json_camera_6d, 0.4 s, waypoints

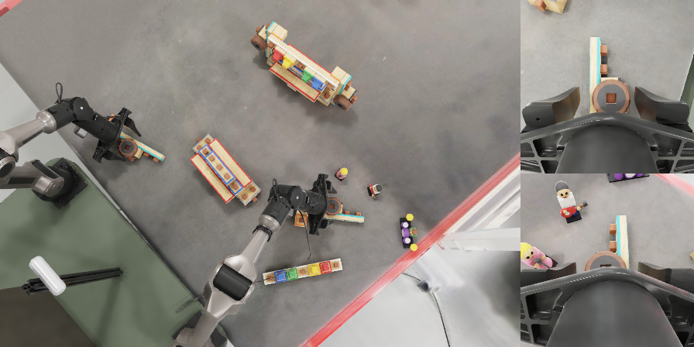R 197 93 1444, 65 18 74, -11 98 -14, 76. L -374 -79 1470, 43 37 82, -49 86 -13, 76. Camera 1498, 0 -14 -99
{"right": {"position": [0.197, 0.093, 1.444], "rotation": [0.755, -0.004, -0.656, -0.115, 0.984, -0.138], "gripper": 0.076}, "left": {"position": [-0.374, -0.079, 1.470], "rotation": [0.756, 0.348, -0.554, -0.491, 0.861, -0.130], "gripper": 0.076}}

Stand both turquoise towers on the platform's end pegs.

{"right": {"position": [0.206, 0.098, 1.466], "rotation": [0.757, 0.007, -0.653, -0.122, 0.984, -0.131], "gripper": 0.077}, "left": {"position": [-0.370, -0.072, 1.489], "rotation": [0.756, 0.350, -0.554, -0.490, 0.863, -0.122], "gripper": 0.077}}
